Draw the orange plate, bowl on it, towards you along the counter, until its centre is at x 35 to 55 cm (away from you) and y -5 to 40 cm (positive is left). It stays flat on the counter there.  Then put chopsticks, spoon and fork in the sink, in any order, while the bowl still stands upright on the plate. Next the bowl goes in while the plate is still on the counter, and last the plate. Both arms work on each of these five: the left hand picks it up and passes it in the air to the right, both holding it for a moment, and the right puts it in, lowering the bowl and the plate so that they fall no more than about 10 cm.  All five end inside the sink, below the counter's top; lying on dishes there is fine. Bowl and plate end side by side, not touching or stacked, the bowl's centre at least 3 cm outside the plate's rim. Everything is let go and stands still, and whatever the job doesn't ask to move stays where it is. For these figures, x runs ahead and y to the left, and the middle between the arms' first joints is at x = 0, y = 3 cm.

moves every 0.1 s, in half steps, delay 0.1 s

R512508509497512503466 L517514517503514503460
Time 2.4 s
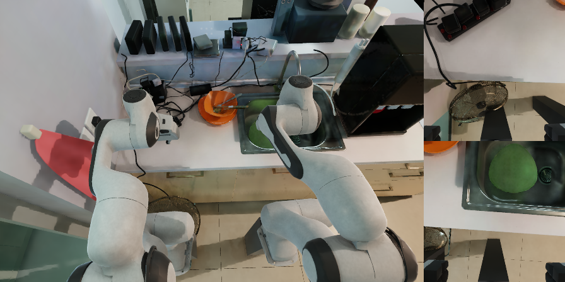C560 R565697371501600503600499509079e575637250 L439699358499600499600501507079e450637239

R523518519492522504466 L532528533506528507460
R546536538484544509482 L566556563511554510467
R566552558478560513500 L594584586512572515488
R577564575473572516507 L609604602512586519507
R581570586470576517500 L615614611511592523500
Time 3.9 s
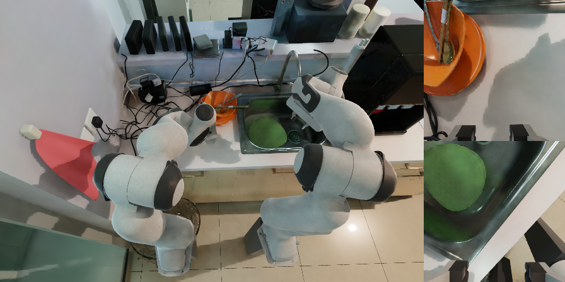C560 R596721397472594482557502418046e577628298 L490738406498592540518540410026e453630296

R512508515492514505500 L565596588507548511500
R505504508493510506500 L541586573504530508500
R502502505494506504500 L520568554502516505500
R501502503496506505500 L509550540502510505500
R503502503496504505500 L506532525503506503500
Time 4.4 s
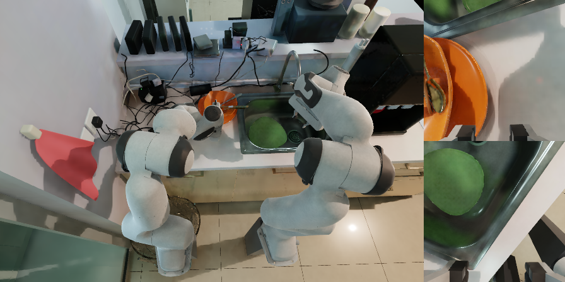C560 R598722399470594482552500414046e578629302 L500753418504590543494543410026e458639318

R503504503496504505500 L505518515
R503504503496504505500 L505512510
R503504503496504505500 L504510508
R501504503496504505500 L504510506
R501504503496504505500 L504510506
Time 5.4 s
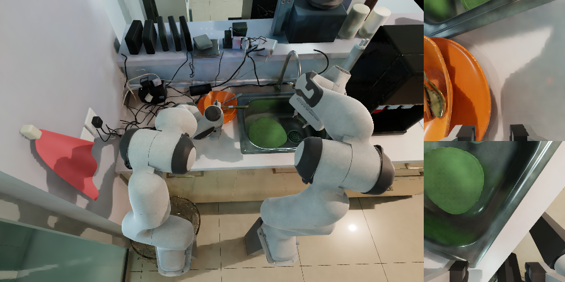C560 R598722399468593481550500414046e578629303 L500754420505590543492544410026e458641320

L502512505
L504512506
L504510506
L504506506
L502504505
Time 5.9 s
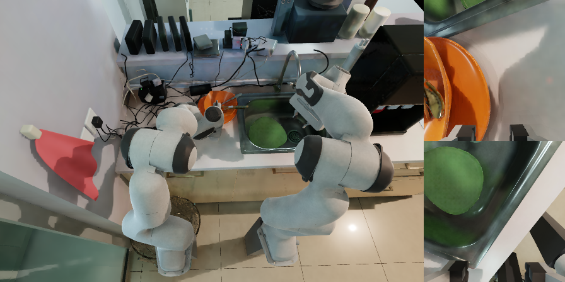C560 R598723399467592481550500413046e578629304 L500756421504590544491544411026e459641321

hold
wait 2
L504508506500498500500
L507514511500496500500
L511528521500492500500
L517538530500488500500
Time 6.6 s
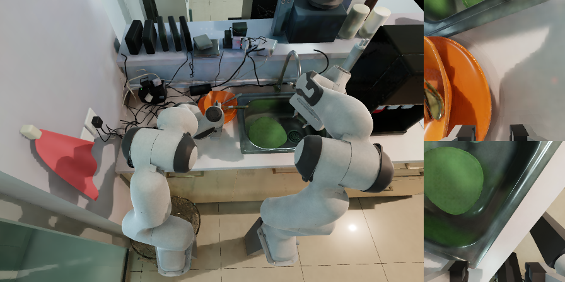C560 R598723399467592481550500413046e578629304 L501756421504590544493544411026e460642322

L517544534498486499500
L517544534497488501500
L513538533499490502500
L507530528499492502500
L502522522499494502500
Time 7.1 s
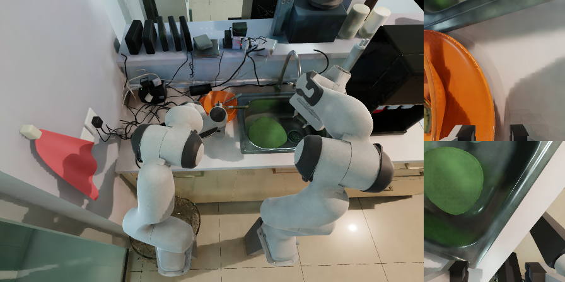C560 R598723399467592481550500413046e578629304 L504764426502590544499544410026e464647328

L500518517
L498512512
L498510510
L498512510
L501510509
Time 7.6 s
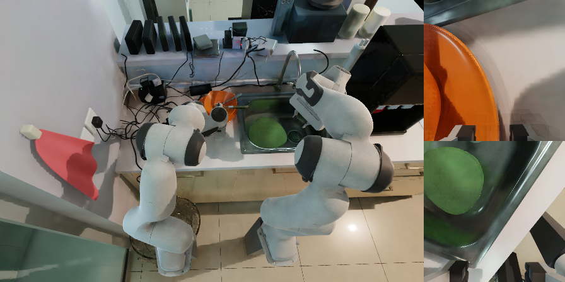C560 R598723399467592481550500413046e578629304 L504767429501590543500543410026e465650331

L501508509
L500504506
L500502504
hold
hold
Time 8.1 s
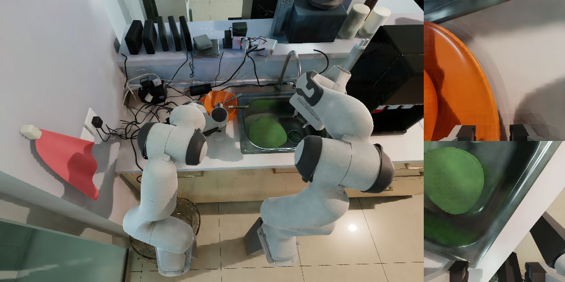C560 R598722399467592481550500413046e578629304 L504769430501590543500543410026e466651332

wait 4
L499502502
L499504502
L499506504
L499506504
L499506504
L500506504
L500506504
L500506504
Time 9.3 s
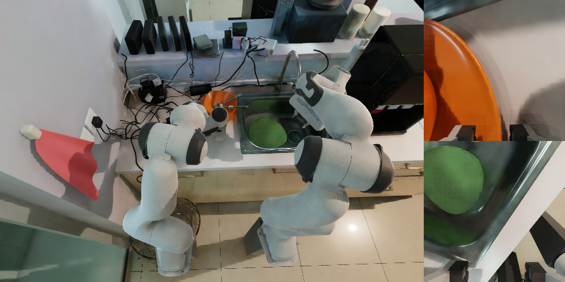C560 R598722399467592481550500413046e578629304 L504770430500590543500543410026e466652333

L500506504
L500506504
L500506504
L500506504
L500506504
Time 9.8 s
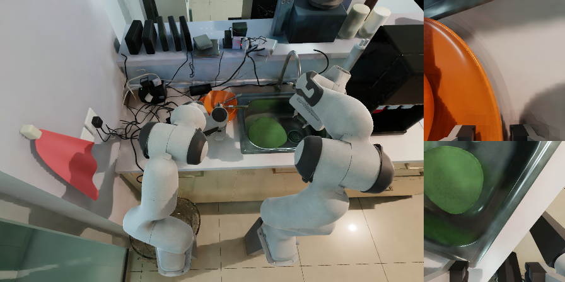C560 R598722399467592481550500413046e578629304 L504770431500590543500543410026e466653333

L500508504
L500510504
L500512504
L500512506
L500514506
L500516506
L501518509
L501520509
L500500500
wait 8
L500500500500500500474
L500500500500500500474
L500500500500500500484
L499502497500500500484
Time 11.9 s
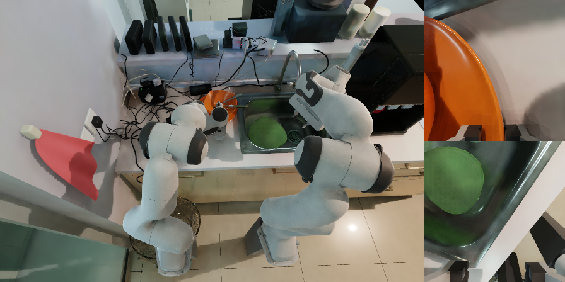C560 R598723399467592481550500413046e578629304 L504770431500590544501544410017e467653334

L499502497500500500484
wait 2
L498496499
L500490500
L499484504504500501490
L500478506506500500490
L497474508510500502490
L498472506515500501490
L499474502516500502490
L502474501518500502490
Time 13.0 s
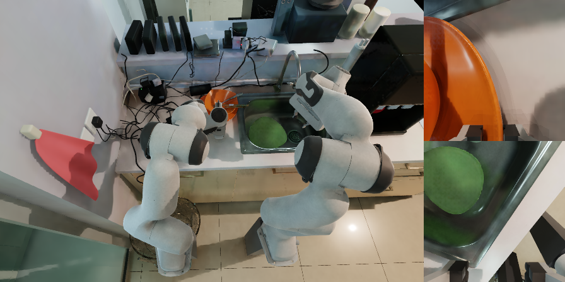C560 R598723399467592481550500413046e578629304 L504768433501588548501548412014e468653333

L503478499516500502490
L501482496512498502490
L501490496506498500490
L500496496
L497498497
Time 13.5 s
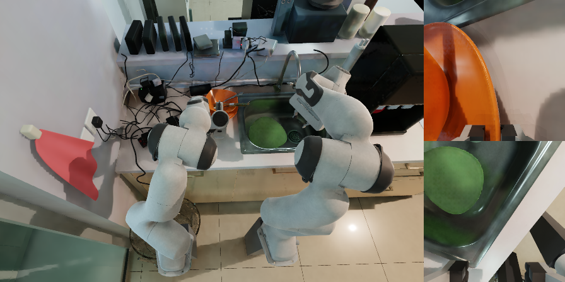C560 R598723399467592481550500413046e578629304 L504765433499584555500555416011e474652330

L497498497
L497498497
L497498497
L497498497
L497498497
L498498493
L500498489
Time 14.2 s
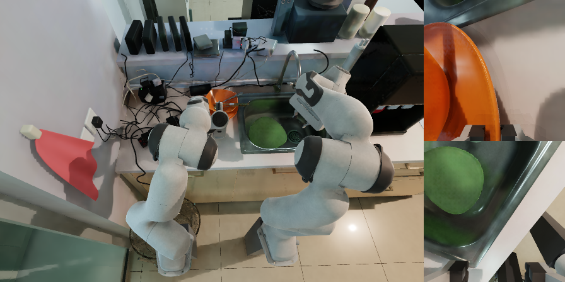C560 R598723399467592481550500413046e578629304 L504765433500583555500555417011e475652330

L500498477500494500490
L502496467500492500490
L504496450500490500490
L504494437499488502490
L504492425497486501490
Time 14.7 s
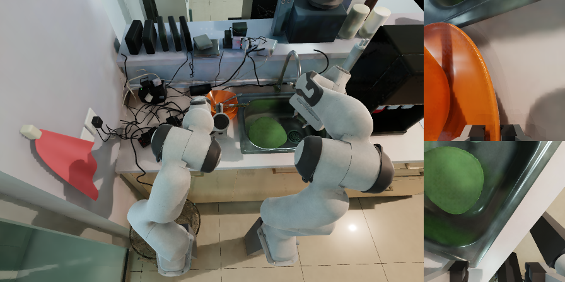C560 R598723399467592481550500413046e578629304 L505766430498583556503556417011e478652327

L503490418497484501490
L500488415497482501490
L497486416499480502490
L497486416499478502490
L496486418499478504490
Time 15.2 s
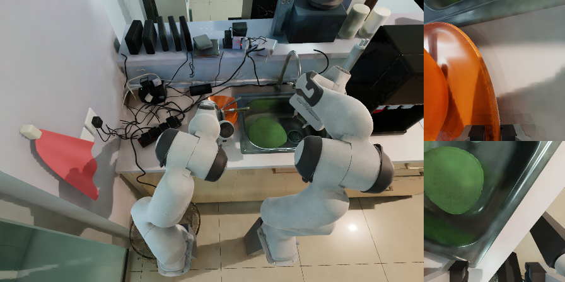C560 R598723399467592481550500413046e578629304 L507766418494583556512556418011e482648320

L496486418497478503490
L497486416497480503490
L495486415497480501490
L495488415497478501490
L495488415497478501490
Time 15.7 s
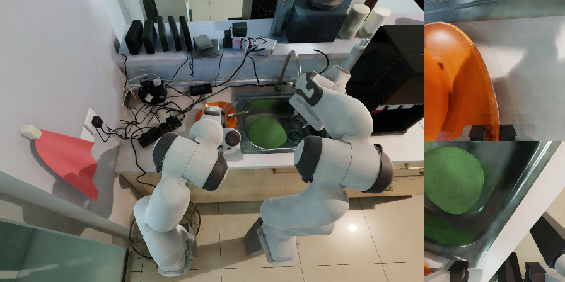C560 R598723399467592481550500413046e578629304 L508766407486583554521556420011e481644313

L495488415499478502490
L497488416497480501490
L498490418497482501490
L497490433497486501490
L499492440496490500490
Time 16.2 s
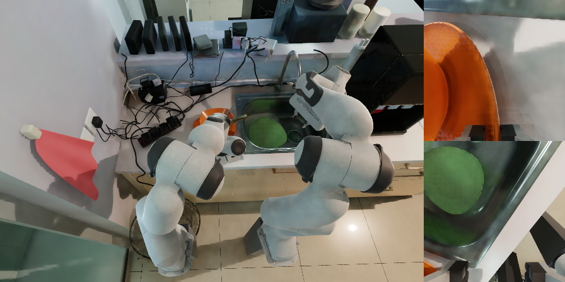C560 R598723399467592481550500413046e578629304 L508766395480582553530557423010e479640307

L499494446496492500490
L498496448496492500490
L498496454496494500490
L499496457496496500490
L498496459
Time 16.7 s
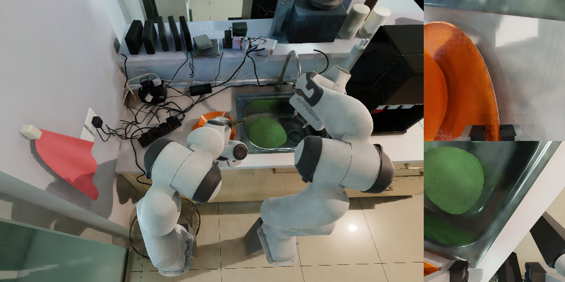C560 R598723399467592481550500413046e578629304 L509766390478583552533556424010e478638305

L500498460
L499496461
L501496462
L501496464
L499494468
